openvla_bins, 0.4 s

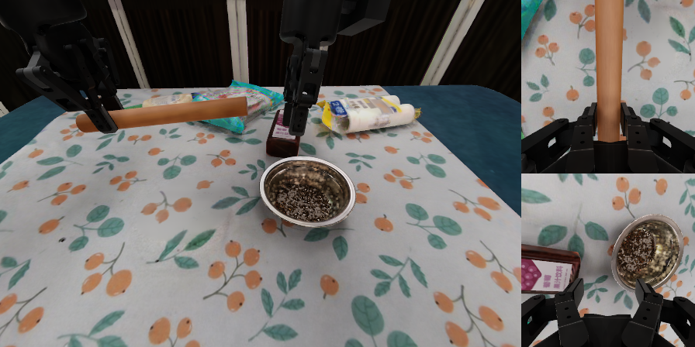R 50 -81 335, -11 92 39, 4 39 -92, 60. L -214 -84 305, 10 72 68, 2 68 -73, 25. Camera 270, -1 -73 -68

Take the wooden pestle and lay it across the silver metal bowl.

73 103 95 176 104 170 179 128 128 129 128 128 128 0
